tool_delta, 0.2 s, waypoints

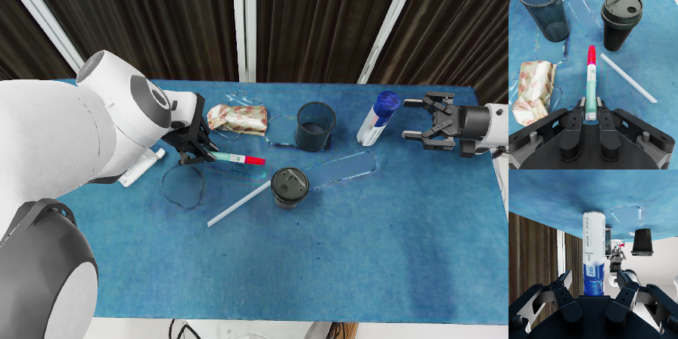R 351 720 428, -97 17 19, -19 0 -98, 74. L -101 768 366, 51 86 -6, -13 1 -99, 16. Camera 845, 0 92 39, 100 0 0

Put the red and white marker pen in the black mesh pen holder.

R500500500500500500499 L544484474502485506484
